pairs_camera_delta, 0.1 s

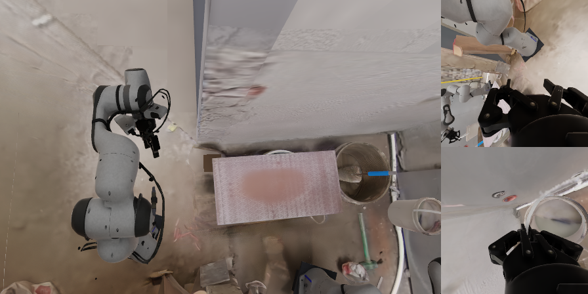R 1007 292 1270, 17 -57 81, -34 73 59, 10. L -281 24 1181, 5 86 51, -55 -40 73, 89. Camera 1624, 13 -16 -98

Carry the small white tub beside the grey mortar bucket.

R: position x=+2 y=-36 z=-11 rotation rx=+4.7 ry=+2.3 rz=-2.4 grip=-10 | L: position x=+0 y=+0 z=+0
